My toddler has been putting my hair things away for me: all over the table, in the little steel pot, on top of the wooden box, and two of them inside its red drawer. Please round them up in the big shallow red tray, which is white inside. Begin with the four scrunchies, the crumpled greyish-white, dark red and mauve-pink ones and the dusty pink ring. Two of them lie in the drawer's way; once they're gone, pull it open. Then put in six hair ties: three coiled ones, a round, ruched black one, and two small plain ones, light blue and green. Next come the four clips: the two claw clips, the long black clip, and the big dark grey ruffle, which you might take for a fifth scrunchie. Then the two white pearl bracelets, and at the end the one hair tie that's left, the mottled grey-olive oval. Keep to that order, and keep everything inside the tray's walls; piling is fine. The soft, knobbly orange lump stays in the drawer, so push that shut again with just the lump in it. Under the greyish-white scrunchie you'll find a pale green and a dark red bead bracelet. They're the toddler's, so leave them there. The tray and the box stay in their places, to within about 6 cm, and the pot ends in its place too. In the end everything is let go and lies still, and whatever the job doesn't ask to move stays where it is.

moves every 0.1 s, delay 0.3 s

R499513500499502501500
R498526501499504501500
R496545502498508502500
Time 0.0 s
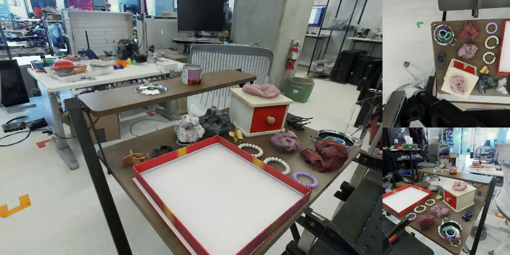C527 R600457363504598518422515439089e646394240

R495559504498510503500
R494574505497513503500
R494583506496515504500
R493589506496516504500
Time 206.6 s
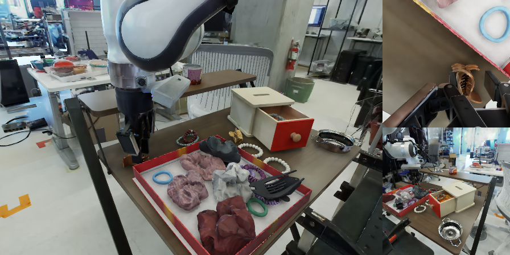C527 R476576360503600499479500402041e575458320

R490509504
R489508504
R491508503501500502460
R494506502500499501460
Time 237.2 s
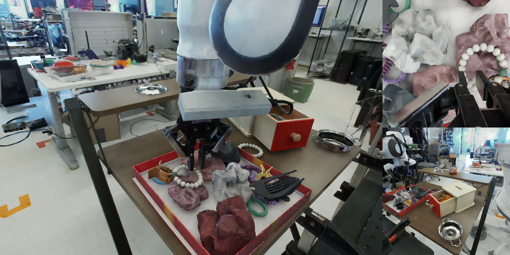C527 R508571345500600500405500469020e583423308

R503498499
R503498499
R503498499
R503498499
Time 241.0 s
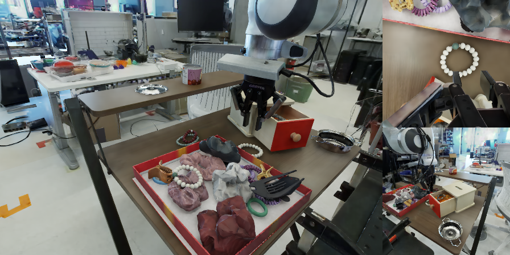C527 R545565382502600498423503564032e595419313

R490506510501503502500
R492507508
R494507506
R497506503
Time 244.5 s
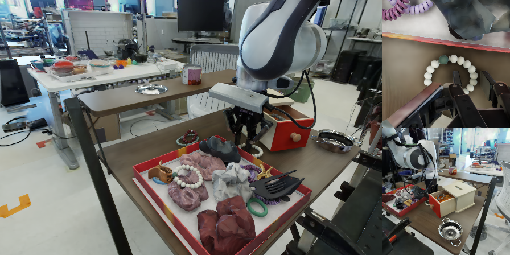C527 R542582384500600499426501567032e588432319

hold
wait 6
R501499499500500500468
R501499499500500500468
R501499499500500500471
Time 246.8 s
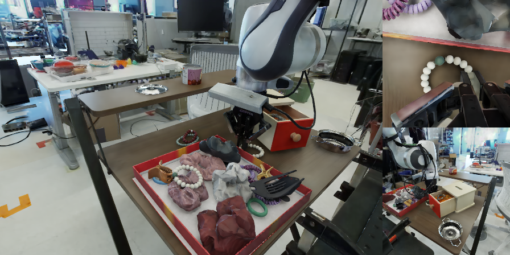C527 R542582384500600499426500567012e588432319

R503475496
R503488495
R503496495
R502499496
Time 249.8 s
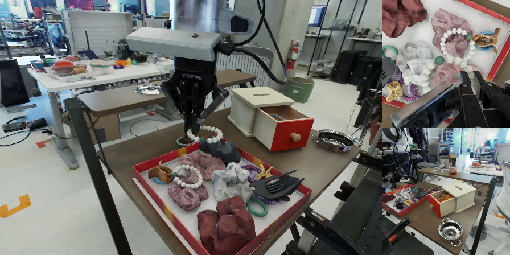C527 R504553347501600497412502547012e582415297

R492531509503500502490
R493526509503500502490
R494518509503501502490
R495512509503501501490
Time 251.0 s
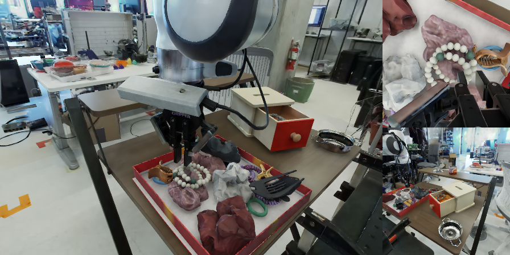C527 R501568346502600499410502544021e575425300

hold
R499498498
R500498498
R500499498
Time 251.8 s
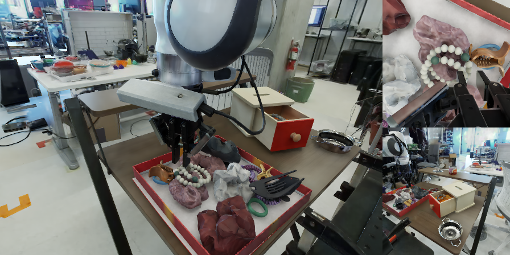C527 R500570347501600500411501545022e575426301

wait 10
R502486500500498500500
R502473500500497500500
R513460507499489500500
R526451513499480499500
R548451526499475499500
R565454536499474499500
R578463542499475498500
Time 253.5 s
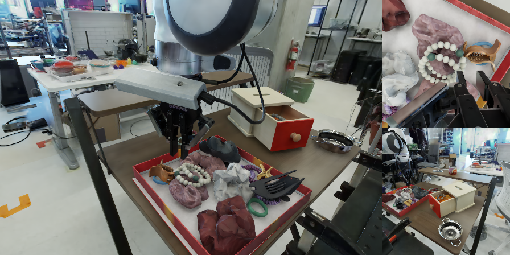C527 R500564349499600501409499541022e577423300

R583470543499476498500
R583475542498475498500
R580477540498474499500
R577478540498474499500
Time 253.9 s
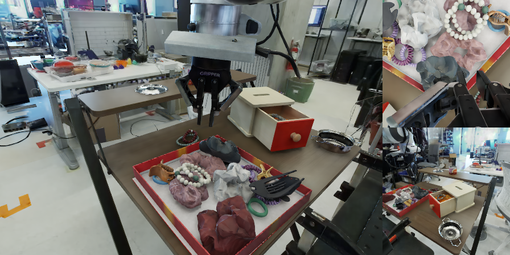C527 R516551362499600501402499520022e589414302

R576478541498475500500
R574481541498475500500
R573484541498475501500
R564497536497473501500
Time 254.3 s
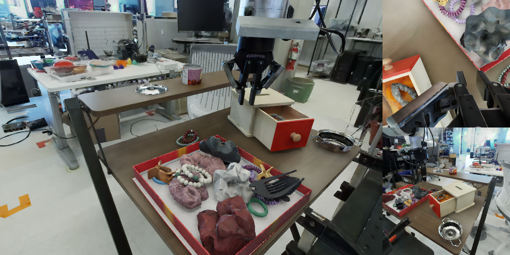C527 R541545378501600501400501497022e601408305

R555509532497470501500
R533524519497475501500
R513535510497480502500
R497531504498487502500
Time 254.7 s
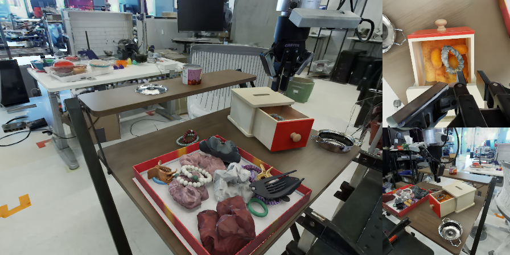C527 R564541392502600502404503472022e610407307

R490523504499492503500
R489513506500495503500
R492505508500497502500
R494502509500497502500
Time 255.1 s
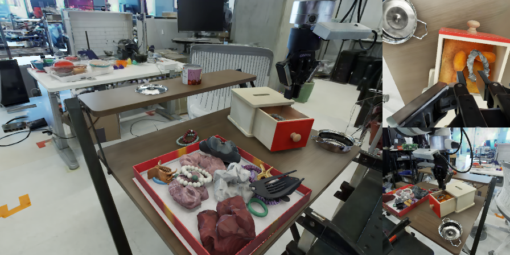C527 R573548394502600500410502456022e613409311

R495503509500498502500
R495504507
R496504504
R498504502
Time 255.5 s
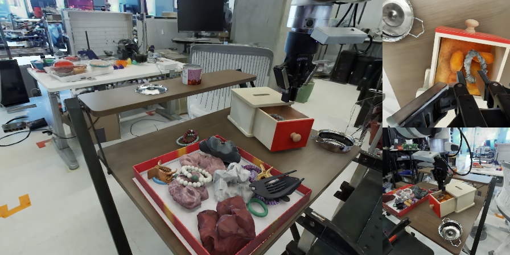C527 R571549395502600500411502454022e613410312

R499502500
hold
hold
R501498499
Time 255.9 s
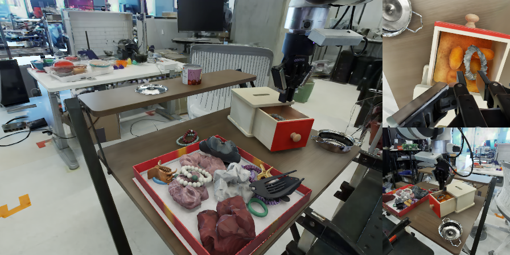C527 R570550396500600499412500453022e612411314

R501498499
R501498499
R501498499
R501498499
R501498499
R501498499
R500508499501499500500
R500518498501498500500
R500526498
R501534497
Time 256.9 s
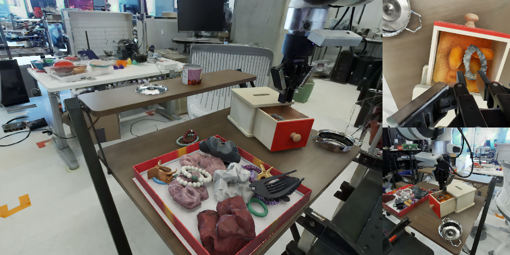C527 R570550396500600499412500453022e612412314

R501533498
R501529499
R500523500
R499517502
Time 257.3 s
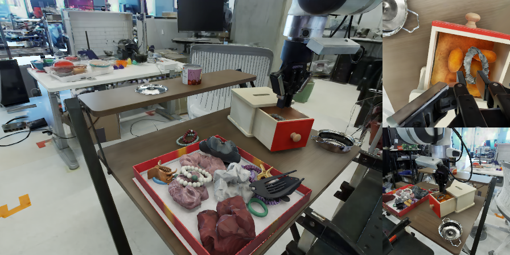C527 R570555396499600500412499452022e612414316

R499514502
R499512503
R499510503
R499508503
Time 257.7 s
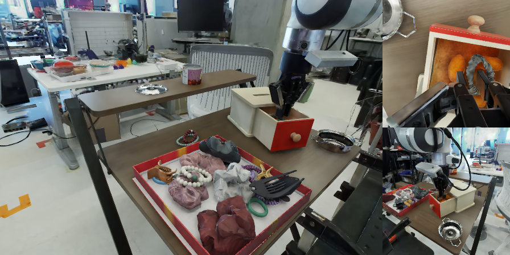C527 R570561395499600499412499453022e611416318

R499507504
R499506504
R499506503
R499505503
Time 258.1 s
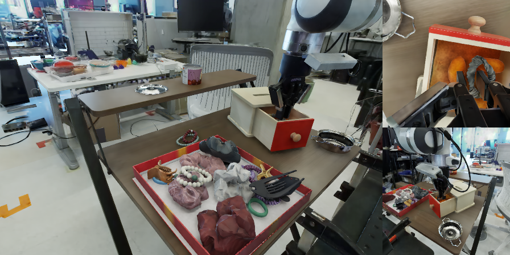C527 R570562395499600499412498453022e611417319

R500503502
hold
hold
hold
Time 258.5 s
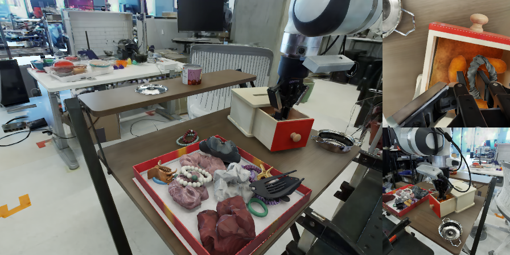C527 R570564396500600500413500451022e610418320

hold
hold
R500499499500501500478
R500499499500501500478
R500499499500500500481
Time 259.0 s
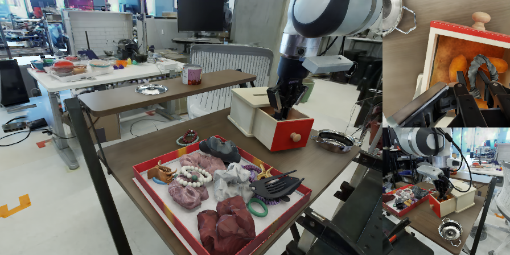C527 R570564396500600500413500451022e609419320

R500500498499500500491
R500500498499500500493
R500500498499500500493
R500500498499500500493
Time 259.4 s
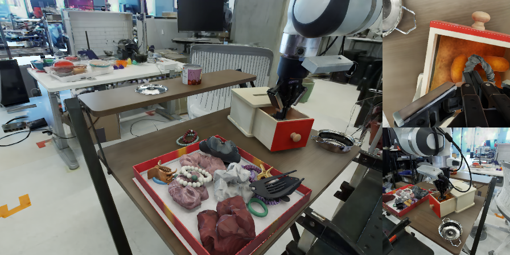C527 R570564396500600500413500451007e609419320

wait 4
R502494498
R503489498
R504480498
R504472498
R504461498
R503455497
R502463496
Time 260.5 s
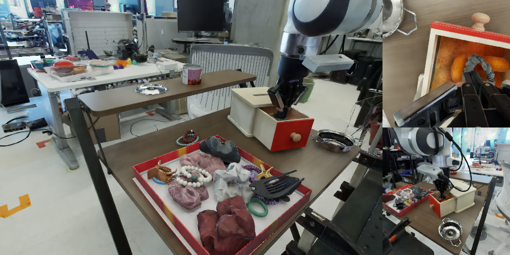C527 R570563396501600500413501451007e610418319

R502475494
R502487492
R503494491
R502496492
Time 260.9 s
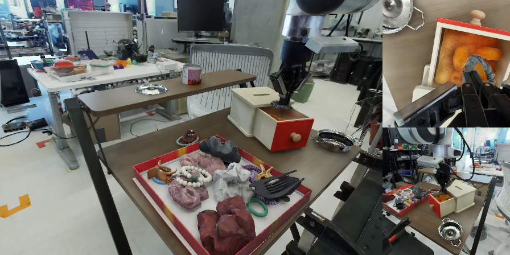C527 R570553398502600500413502451007e611414316

R502496493
R501495494
R501495496
R500496498
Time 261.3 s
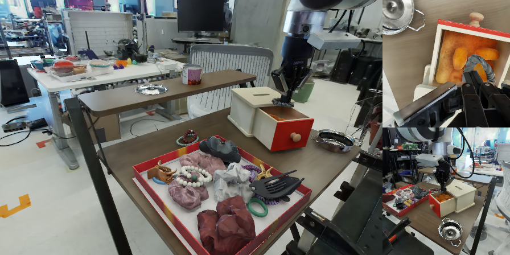C527 R571552397502600500413501452007e612412314

R500498499
hold
hold
hold
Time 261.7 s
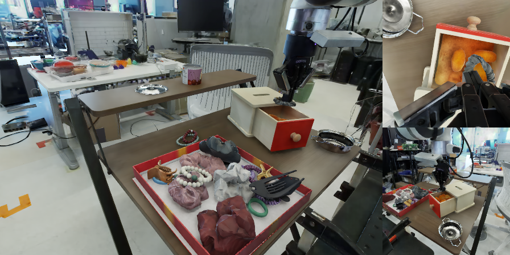C527 R571551395500600499412500452007e612411313

R499501502
R499501502
R499501502
R499501502
R499501502
R499501502
R492495493501505500494
R485490484501509500494
R471490466501512500494
R460491450501513499494
R450496434501513499494
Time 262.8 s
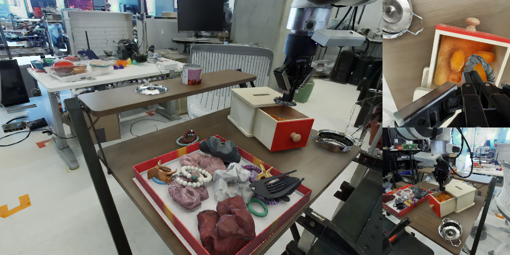C527 R570550395500600499412500452007e612411313

R445501425501513499494
R445504422502515499494
R446506422502516499494
R448507424502516499494
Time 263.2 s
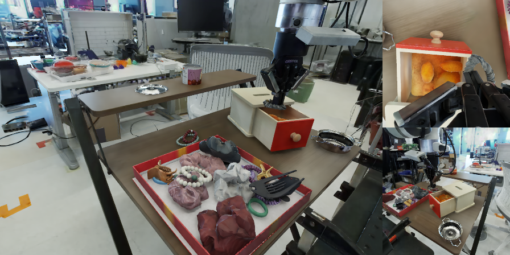C527 R558549382500600498408499461007e608408308

R449508426502516499494
R450510428503515499494
R450513430503515499494
R455519438503515499494
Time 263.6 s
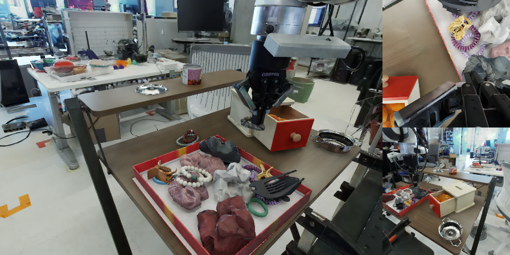C527 R539552358500600497403499474007e600406300

R459526448503515499494
R472534466503514499494
R481540481503514499494
R490539496504510499494
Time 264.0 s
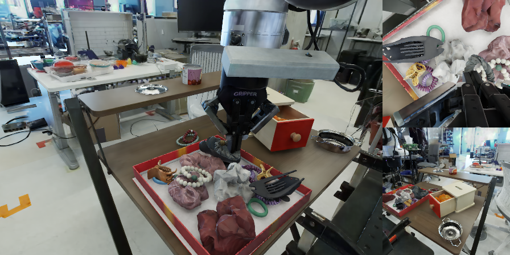C527 R523555335500600497401499488007e593407294

R494536505504507499494
R495532509503504499494
R495528509503502499494
R494520508503501499494
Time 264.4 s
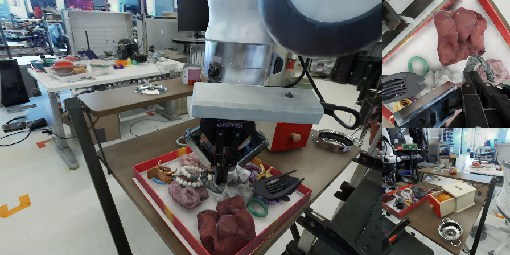C527 R518564326499600497400499499007e585411293

R494513507503501499494
R494508505503501499494
R494505505503501499494
R495504505503501499514
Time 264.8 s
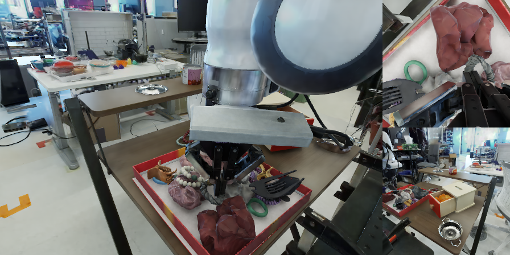C527 R518571327500600497400500501007e582415295

R496504504503501499510
R497505503503501499510
R498504502
R498503501
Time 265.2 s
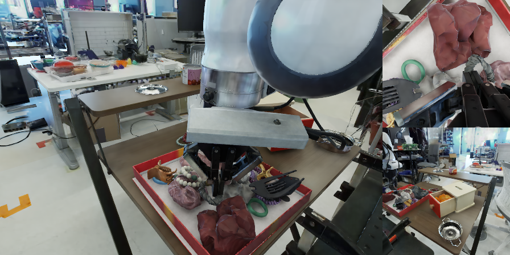C527 R517571327500600498400500501011e581416295

hold
hold
hold
hold
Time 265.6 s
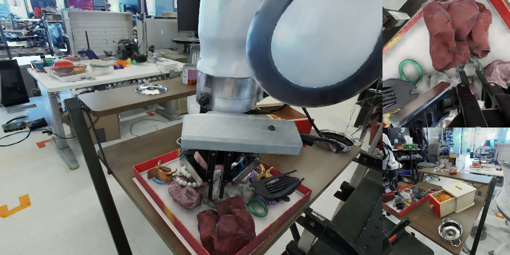C527 R517572328501600500400501502016e579417295

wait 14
R501486500
R501472500501498501500
R511457507504494501500
R523445513507490501500
R547450528509488501500
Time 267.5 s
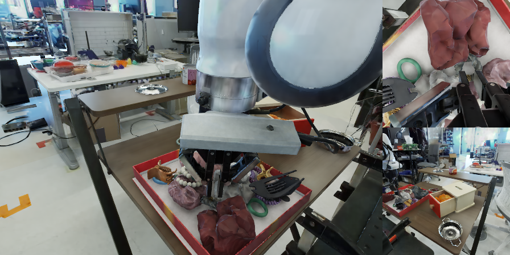C527 R516572328500600500400500502016e580416294

R567459541510487500500
R580476550509487501495
R585490554508487501495
R584499555508487501494
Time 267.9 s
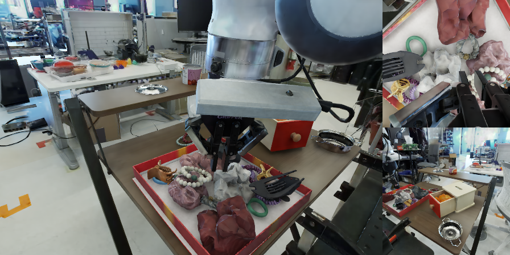C527 R520559334498600508400498494016e587409291

R581504555509487501500
R573505550509488501500
R567506546508489500500
R555508537506491500500
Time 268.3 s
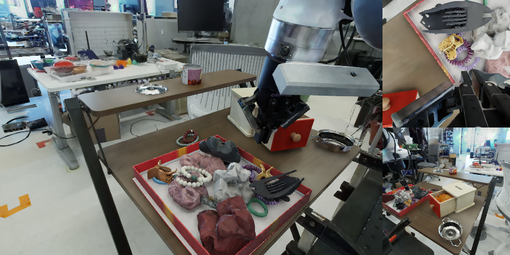C527 R544556352495598517402498482010e597404293

R546511531505492499500
R529511520503494499500
R515509512502495499500
R505506506501497500500
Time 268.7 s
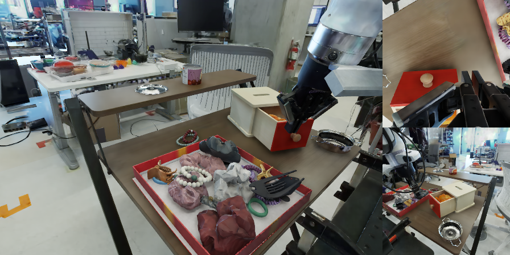C527 R564557365493597524403499474009e602404298

R501504504
R501503505
R502503504
R502503504
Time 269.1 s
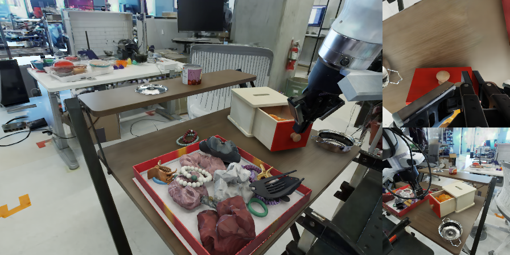C527 R569558368492596525404500471009e603405301

R502503504
R502502504
R501501504
R500500504
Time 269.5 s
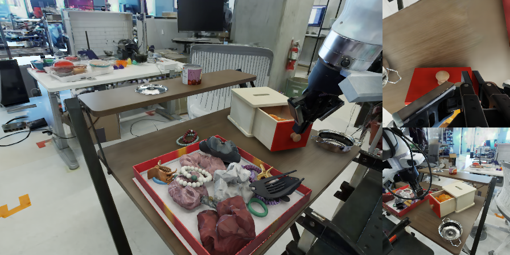C527 R569559368492596526405500470009e603406301

R499499503
hold
hold
hold
